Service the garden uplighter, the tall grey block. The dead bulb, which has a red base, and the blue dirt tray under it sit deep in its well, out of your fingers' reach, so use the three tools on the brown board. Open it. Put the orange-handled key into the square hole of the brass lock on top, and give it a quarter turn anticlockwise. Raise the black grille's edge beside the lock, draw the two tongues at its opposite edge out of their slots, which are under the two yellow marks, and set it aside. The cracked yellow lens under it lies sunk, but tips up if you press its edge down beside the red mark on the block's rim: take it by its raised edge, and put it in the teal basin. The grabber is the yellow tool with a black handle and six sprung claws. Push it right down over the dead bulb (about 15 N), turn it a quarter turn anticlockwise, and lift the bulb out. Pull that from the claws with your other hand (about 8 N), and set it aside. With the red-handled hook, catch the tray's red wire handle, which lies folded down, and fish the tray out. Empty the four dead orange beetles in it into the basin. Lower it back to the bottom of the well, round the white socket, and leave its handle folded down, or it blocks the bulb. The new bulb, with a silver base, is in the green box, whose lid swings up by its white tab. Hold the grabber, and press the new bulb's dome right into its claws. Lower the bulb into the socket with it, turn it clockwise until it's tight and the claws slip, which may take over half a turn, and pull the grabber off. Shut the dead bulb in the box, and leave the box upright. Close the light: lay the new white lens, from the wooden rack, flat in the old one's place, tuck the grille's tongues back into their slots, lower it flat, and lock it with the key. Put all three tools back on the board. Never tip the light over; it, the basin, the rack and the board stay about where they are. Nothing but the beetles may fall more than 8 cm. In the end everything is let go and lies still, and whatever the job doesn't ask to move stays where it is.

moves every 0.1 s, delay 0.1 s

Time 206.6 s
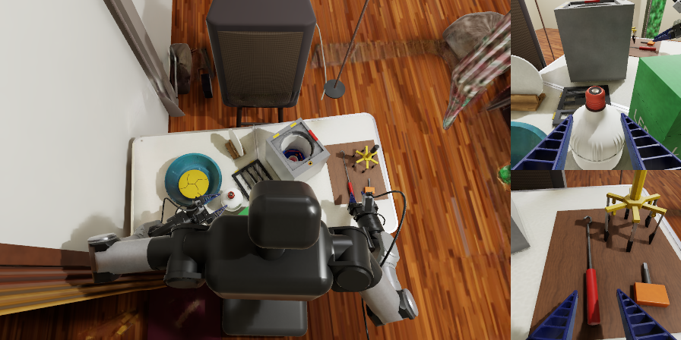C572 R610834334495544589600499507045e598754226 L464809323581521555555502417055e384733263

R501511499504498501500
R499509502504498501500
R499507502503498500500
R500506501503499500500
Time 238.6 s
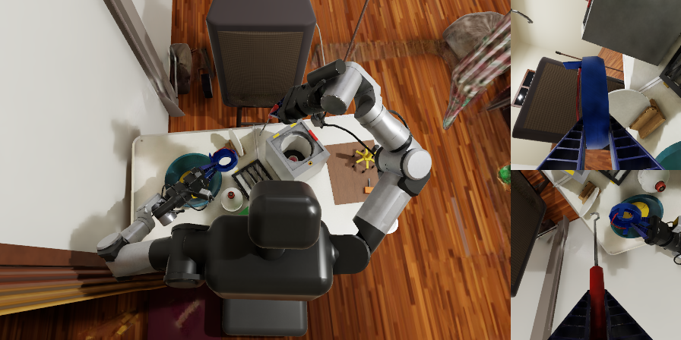C572 R510716373452585521462501408016e593688321 L462795358579510561513594468024e390745266

L528485509509507502490
L531485509510507503490
L528486509509506503490
L529486509508507502490
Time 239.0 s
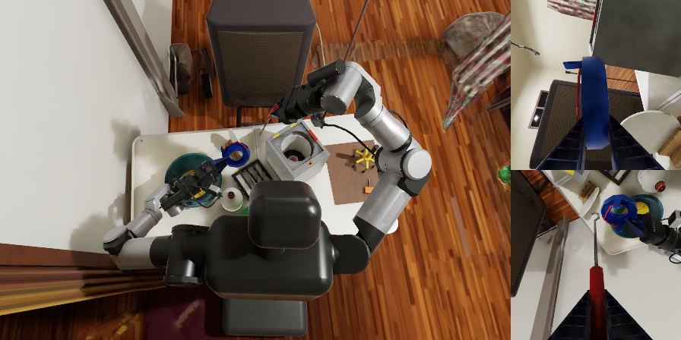C572 R510716373452585521462501408016e593688321 L472790362583505555508597479024e392748272

L530486510509508503490
L527487510508507503490
L515493505505504501490
L513494504504503501490
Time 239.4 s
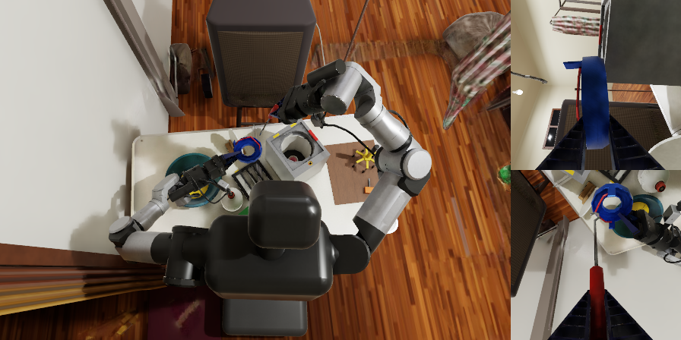C572 R510716373452585521462501408016e593688321 L483785365588502547503599490024e395750279

L514495504504503502490
L514493505504503501490
L511495503503503501490
L509497502502503501490
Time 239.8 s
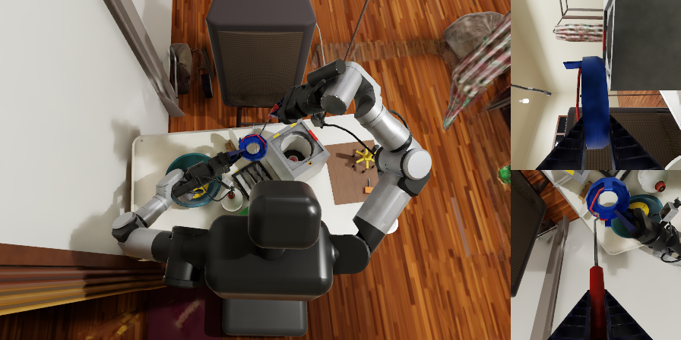C572 R510716373452585521462501408016e593688321 L489782367590501543501600496024e396751283

L507497502502502501490
L506498501
L506498501501501500490
L507497501502502500490
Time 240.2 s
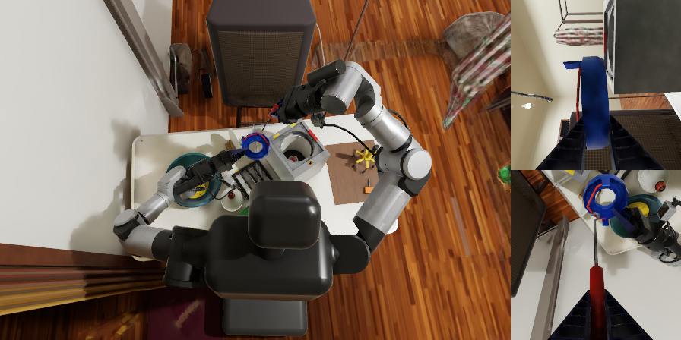C572 R510716373452585521462501408016e593688321 L491782367591501541500600498024e397751285

L506497501
L504499501501501501490
L503500500
hold
